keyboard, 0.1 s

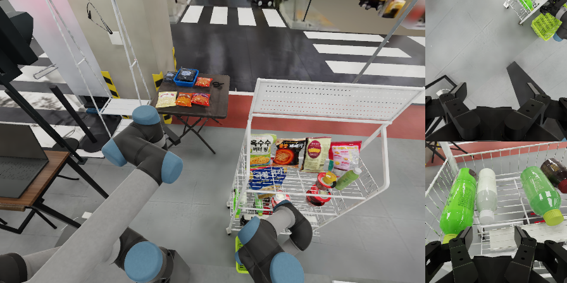R 298 1394 419, 3 57 82, 99 12 -12, 60. L -197 650 409, 0 100 0, 70 0 -72, 85. Camera 956, 2 76 65, 100 -2 0

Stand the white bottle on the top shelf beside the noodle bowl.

R> f1 w5 j1 x20
